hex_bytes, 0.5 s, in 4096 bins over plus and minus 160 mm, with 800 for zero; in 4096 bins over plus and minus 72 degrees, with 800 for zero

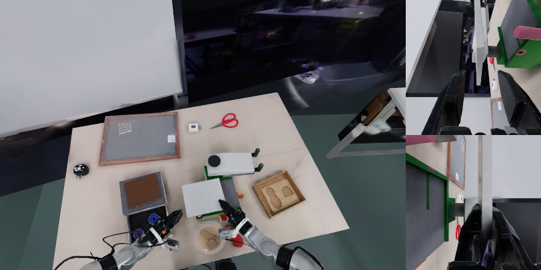R 75 889 220, -66 12 75, -3 -99 13, 8. L -77 890 182, 73 9 68, 0 99 -13, 35. Camera 1067, 1 87 50, 100 -1 0

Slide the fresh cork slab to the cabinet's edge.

59E70964F7F17FA7F6FFF7F77F57E68038082CA8EE
